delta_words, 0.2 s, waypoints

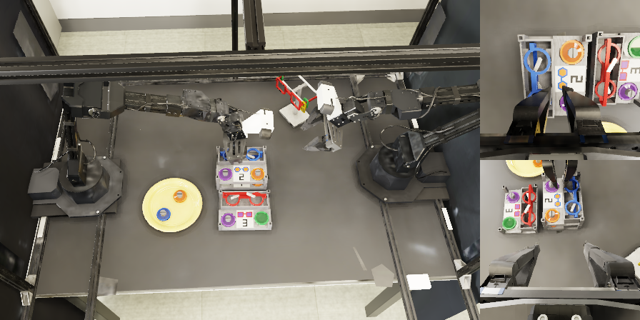R 182 963 659, -71 70 2, 3 0 100, 63. L 9 1054 659, 27 96 0, 0 0 -100, 13. Camera 1175, 0 86 52, 100 0 0

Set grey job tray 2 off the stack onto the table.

R right 0 L left 1 down 9 away 7 tipleft 1 open 1
